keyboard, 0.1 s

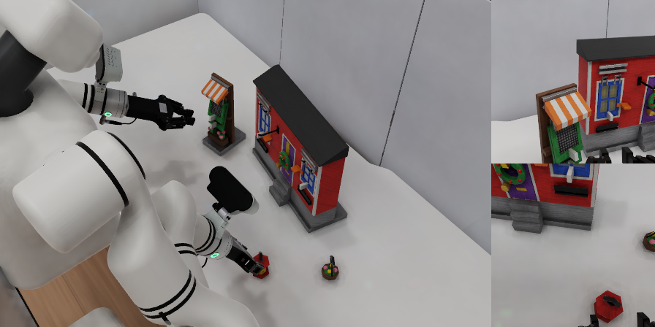R 6 914 605, 40 86 32, 62 0 -78, 45. L -123 838 913, 90 40 18, 20 0 -98, 20. Camera 989, 0 73 68, 100 0 0

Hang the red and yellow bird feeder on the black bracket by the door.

R> d1 L> s1
